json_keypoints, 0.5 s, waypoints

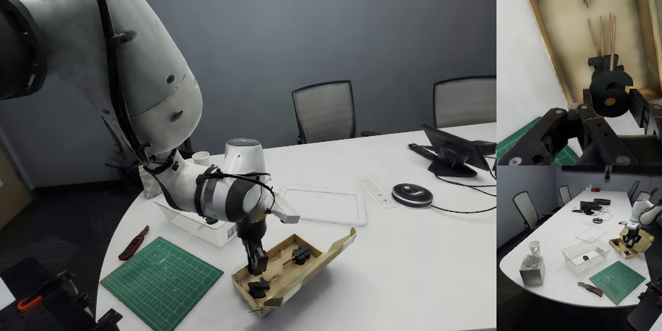R 504 -242 93, -2 -1 -100, -60 -80 2, 42. Camera 125 -531 631, 72 52 -46, 55 -83 -9
{"arm": {"points": [506.6, -241.8, 212.9, 522.4, -217.5, 92.3, 485.2, -267.5, 93.5]}}

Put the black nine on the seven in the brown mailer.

{"arm": {"points": [492.3, -247.8, 158.9, 498.5, -237.9, 39.0, 486.8, -257.0, 38.9]}}
